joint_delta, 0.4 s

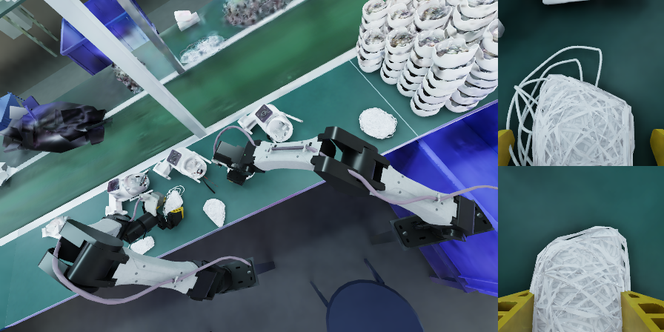R joints 56 146 117 -31 3 3, 343 190 13, 32 41 -85, 79 -62 0, 51. L joints 51 117 60 -35 49 92, 297 483 13, 57 -49 -66, -65 -76 0, 93. Camera 6 6 719, 43 18 -89, -22 -93 -29

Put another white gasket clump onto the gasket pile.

R496439506419503508459 L500501500496492496501
